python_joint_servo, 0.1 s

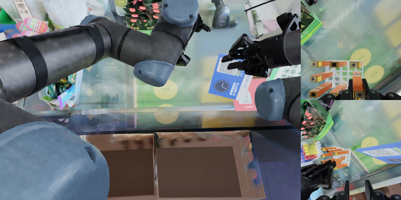R joints -83 -86 -134 -23 120 46, 464 -244 192, 33 55 -77, -40 -66 -64, 28. L joints -117 -115 -101 -39 98 12, 545 -84 102, 29 -1 -96, -59 -79 -18, 18. Camera 71 -7 753, 45 -2 -89, -3 -100 1
right.servo_j([-1.443, -1.497, -2.332, -0.405, 2.095, 0.801])
right.gripper.move(0.028)
left.servo_j([-2.041, -2.003, -1.766, -0.676, 1.704, 0.203])
left.gripper.move(0.018)

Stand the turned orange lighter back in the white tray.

right.gripper.move(0.029)
left.servo_j([-2.040, -2.007, -1.764, -0.676, 1.705, 0.203])
left.gripper.move(0.000)
